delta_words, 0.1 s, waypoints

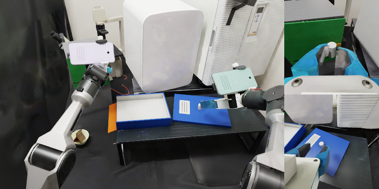R 266 520 616, -25 59 77, 95 -1 31, 51. L -190 460 790, -11 38 92, 99 -2 13, 15. Camera 744, 0 61 79, 100 1 0

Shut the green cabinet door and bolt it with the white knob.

R right 0 tipleft 1 open 1 L left 9 up 1 away 11 ccw 2 tipleft 1 close 5
